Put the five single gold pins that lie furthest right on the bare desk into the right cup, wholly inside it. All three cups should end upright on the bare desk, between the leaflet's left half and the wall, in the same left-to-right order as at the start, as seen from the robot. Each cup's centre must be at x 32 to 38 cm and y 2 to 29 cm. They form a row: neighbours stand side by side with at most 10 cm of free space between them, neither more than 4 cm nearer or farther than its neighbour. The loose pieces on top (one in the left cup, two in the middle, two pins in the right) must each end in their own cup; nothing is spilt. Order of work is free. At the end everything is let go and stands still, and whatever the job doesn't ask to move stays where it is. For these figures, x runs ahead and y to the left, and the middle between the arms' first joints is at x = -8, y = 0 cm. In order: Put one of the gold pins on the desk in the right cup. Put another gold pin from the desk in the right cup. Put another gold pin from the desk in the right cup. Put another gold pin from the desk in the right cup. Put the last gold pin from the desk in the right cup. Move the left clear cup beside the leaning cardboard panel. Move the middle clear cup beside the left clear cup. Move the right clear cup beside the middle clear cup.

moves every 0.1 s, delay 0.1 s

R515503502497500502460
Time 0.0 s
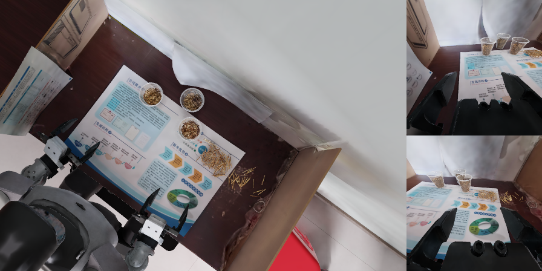C586 R479776233547533582587498451081e435744159 L422778276568530567570502428082e364747212

R529506504494500503460
R529507503493500503468
R531509501492501505487
R535509501491501505500
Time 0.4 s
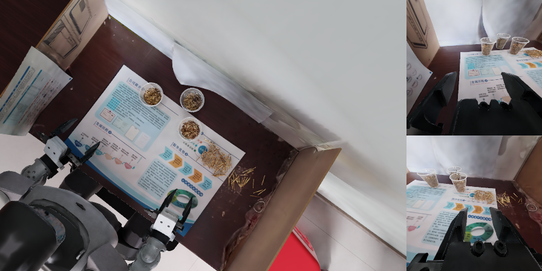C586 R487778235545539580588497452037e443749161 L422778276568530567570502428082e364747212

R541509502490501506500
R530508498492502504500
R531511497491508506500
R536510499491512506500
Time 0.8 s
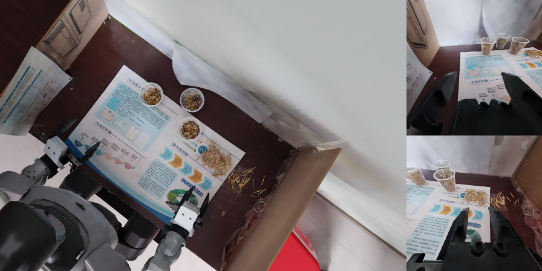C586 R498780237543548576587499451036e453754165 L422778276568530567570502428082e364747212

R530507500493510504500
R523509495494514504500
R521508495495519504500
R523506499496523504500
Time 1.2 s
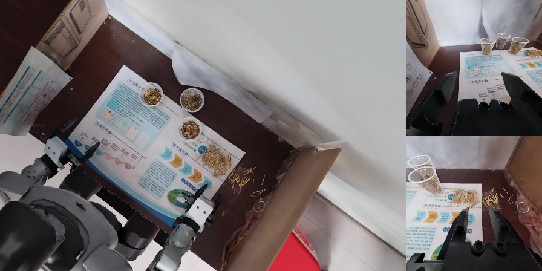C586 R507782238552555566579500438036e458759173 L422778276568530567570502428082e364747212

R523507498495523505500
R522508496495523505500e505513532
R522508496495523505500e505511533
R521509497496523505500
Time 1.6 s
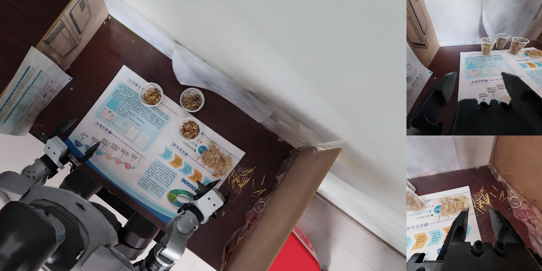C586 R514784239564560548559501419036e459764185 L422778276568530567570502428082e364747212

R521509499497523505500
R521509498498523505500
R521509497498523505500
R521509497498524505500
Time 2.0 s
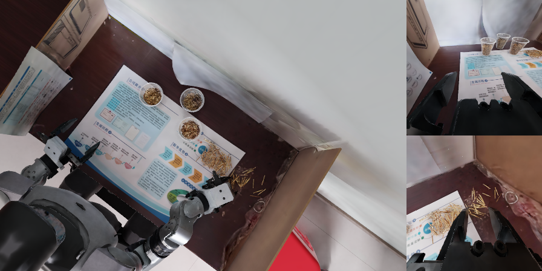C586 R520787240569566529536503407036e460766198 L422778276568530567570502428082e364747212

R522509498498524505500
R521509499499523505500
R518508498499520504500
R514506499500515503500
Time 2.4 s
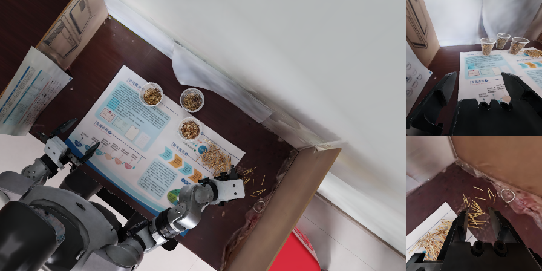C586 R526791240570571510510504401036e462766208 L422778276568530567570502428082e364747212

R512504500500511501500
R511502502500507500500
R510501503500505500500
R510500504501505500500
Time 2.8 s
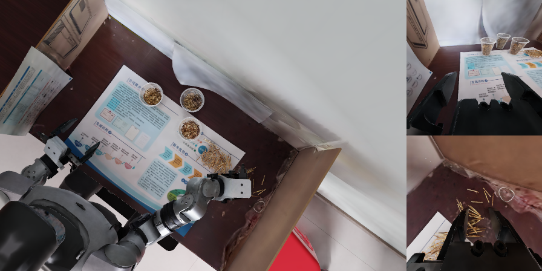C586 R529794239569573502499503400036e464764212 L422778276568530567570502428082e364747212

R510499504501505500500
R510499504501504499500
R508497504
R506495504
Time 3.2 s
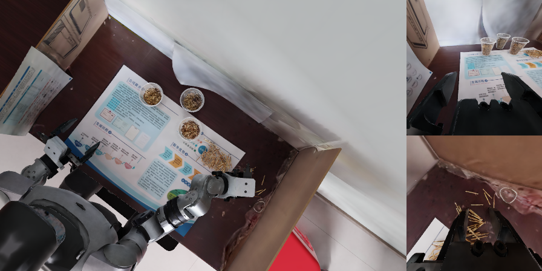C586 R531795239568573497493503400036e465763214 L422778276568530567570502428082e364747212

R504494505
R504493505
R504493505
R503493505
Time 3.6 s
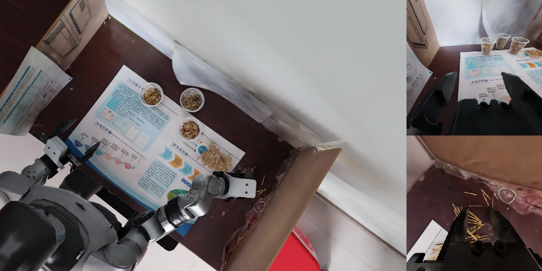C586 R532795239568573497493503400036e465763214 L422778276568530567570502428082e364747212

R502495504
R502497503
R501498502
hold
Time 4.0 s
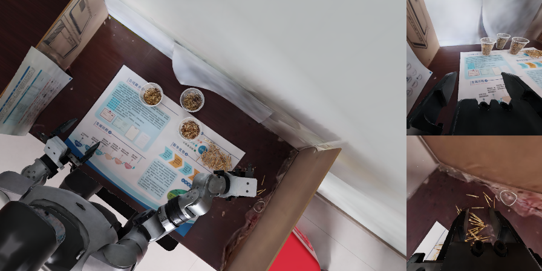C586 R532794240569572498493504400036e466763214 L422778276568530567570502428082e364747212

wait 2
R501503500
R502507500
R502509500
R501509500
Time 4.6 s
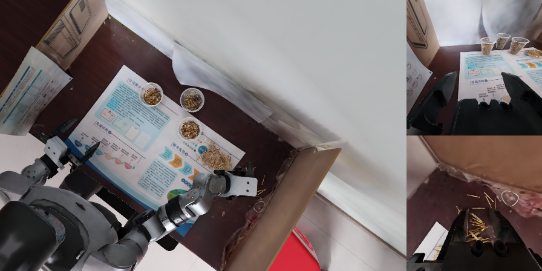C586 R533795240569572498494504400036e466763214 L422778276568530567570502428082e364747212

R501505499
R500503499
R500502498
R500502498
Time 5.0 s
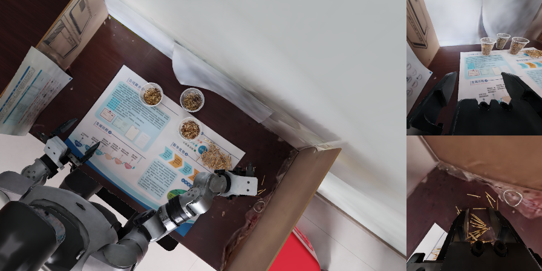C586 R533796240569572498494504400036e466763214 L422778276568530567570502428082e364747212

R499502498500501501487
R499502498500501501487
R499502499500501501492
R499502499
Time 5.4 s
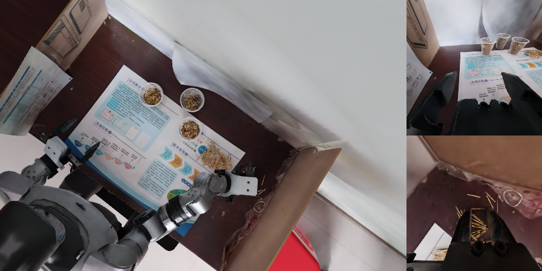C586 R533796240569572498494504400024e466763214 L422778276568530567570502428082e364747212

R499502499
R499502500
R499498501
R499493502
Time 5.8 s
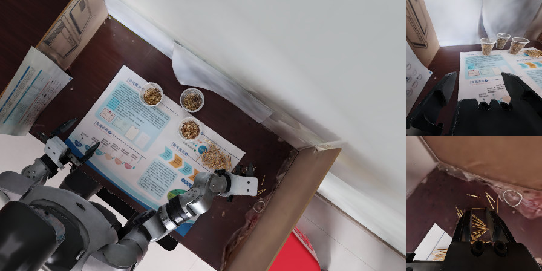C586 R533796240569572498493504400024e466763214 L422778276568530567570502428082e364747212

R491483503
R483473505
R488476506
R495485502
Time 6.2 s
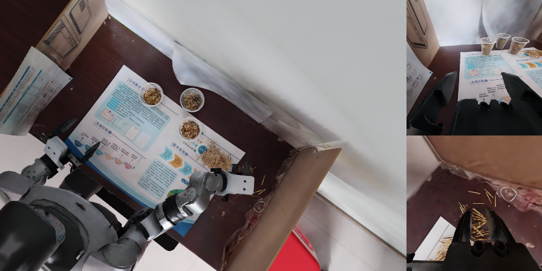C586 R528791241568573498493504400024e464763216 L422778276568530567570502428082e364747212

R501494500
R501495501
R501497501
R501497501
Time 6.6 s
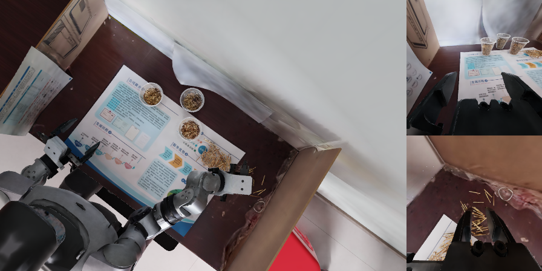C586 R528790241568573497493503400024e463763216 L422778276568530567570502428082e364747212

R501497501
R501498501
hold
hold
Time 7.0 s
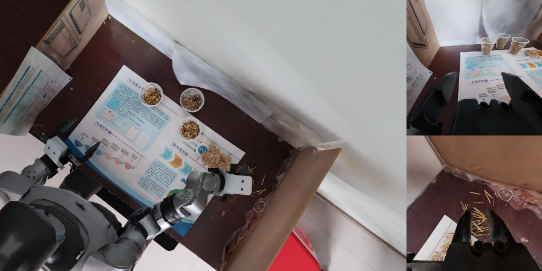C586 R529790241569573498493504400024e463763216 L422778276568530567570502428082e364747212

hold
hold
R503503499500500500512
R506506499500501500512
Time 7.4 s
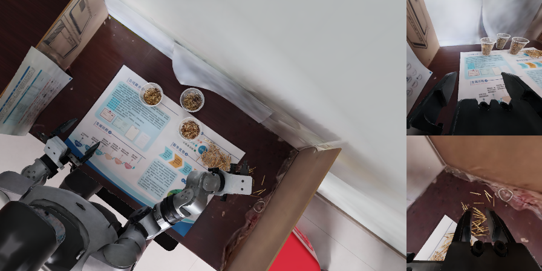C586 R529789241569572497492504400028e464763216 L422778276568530567570502428082e364747212

R507509498499501500508
R506509499
R507506499500502500500
R506506500
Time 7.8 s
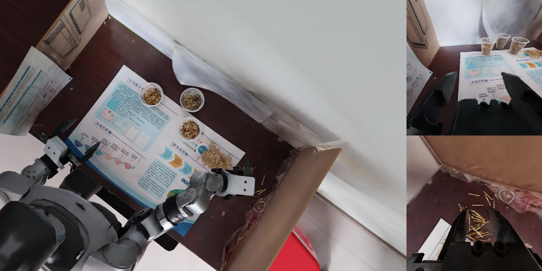C586 R531792240569573496491503400035e465763215 L422778276568530567570502428082e364747212

R506506500
R506505498
R504502499
R502501499
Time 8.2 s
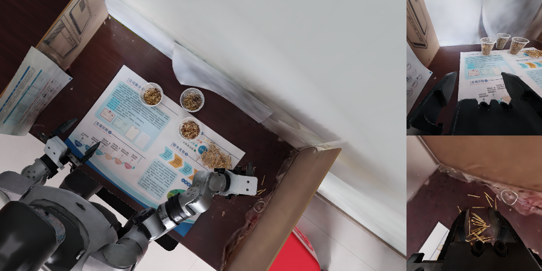C586 R532794240568573496491504401035e466762215 L422778276568530567570502428082e364747212

hold
hold
hold
hold
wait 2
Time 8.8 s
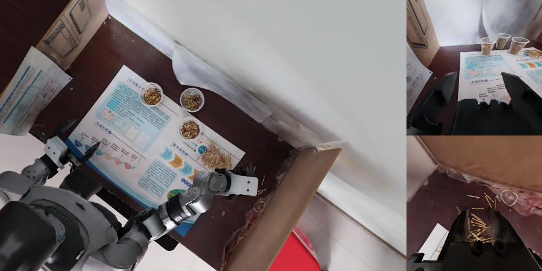C586 R533794240569573496490504401035e466762215 L422778276568530567570502428082e364747212

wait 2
R501503500
R503506500
R502507500
R502507499
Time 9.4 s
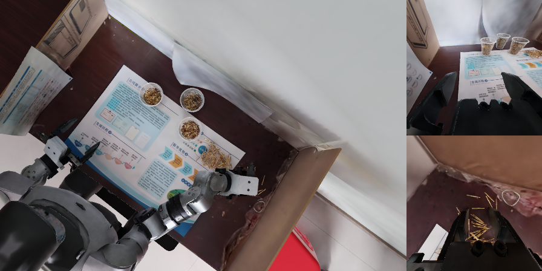C586 R533796240568573496490504401035e466762215 L422778276568530567570502428082e364747212

R501504500
R500503499
R499502499
R499502499
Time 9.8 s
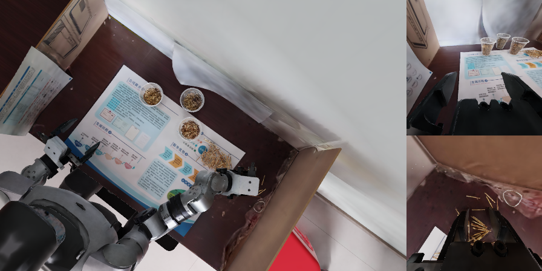C586 R534796240569572496490505401035e467762215 L422778276568530567570502428082e364747212

R499502499499500500487
R499502499499500500487
R499502499499500500492
R498502499
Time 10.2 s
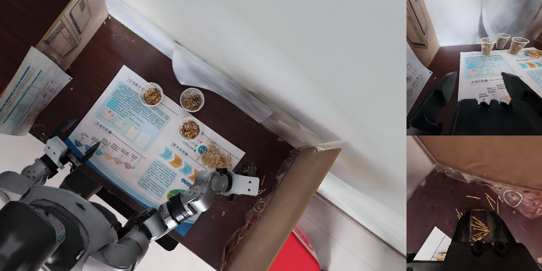C586 R534796240569572496490504401024e467762215 L422778276568530567570502428082e364747212

R499502499
R499502499
R499498501
R499493502
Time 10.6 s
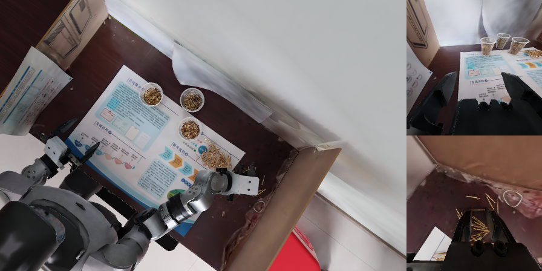C586 R534796240569572496490504401024e466762216 L422778276568530567570502428082e364747212

R490483504
R483473506
R488476506
R496485502
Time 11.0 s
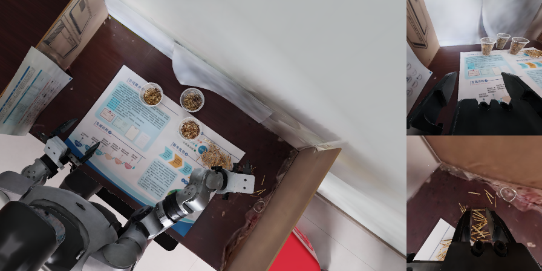C586 R529791241568573495490503401024e464762217 L422778276568530567570502428082e364747212

R501494501
R501496502
R501497502
R501497502
